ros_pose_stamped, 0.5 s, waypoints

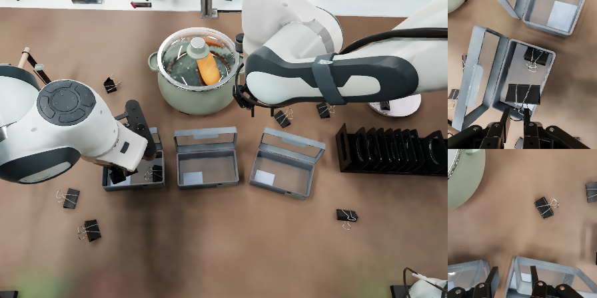R 449 -130 168, -3 -12 -99, -2 -99 12, 43. L 319 218 149, 20 7 -98, -90 -38 -21, 20. Camera -8 2 863, 45 -4 -89, -2 -100 4
right_pose: {position: {x: 0.4492, y: -0.1300, z: 0.1683}, orientation: {x: 0.998, y: -0.010, z: -0.012, w: 0.062}}
right_gripper: {position: 0.0425}
left_pose: {position: {x: 0.3194, y: 0.2175, z: 0.1488}, orientation: {x: -0.830, y: 0.548, z: -0.064, w: 0.086}}
left_gripper: {position: 0.0202}

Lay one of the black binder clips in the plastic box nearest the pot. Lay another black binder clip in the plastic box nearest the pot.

right_pose: {position: {x: 0.4688, y: -0.1619, z: 0.1620}, orientation: {x: 0.991, y: -0.108, z: -0.025, w: 0.072}}
right_gripper: {position: 0.0424}
left_pose: {position: {x: 0.3262, y: 0.2136, z: 0.1230}, orientation: {x: -0.748, y: 0.650, z: -0.091, w: 0.096}}
left_gripper: {position: 0.0006}
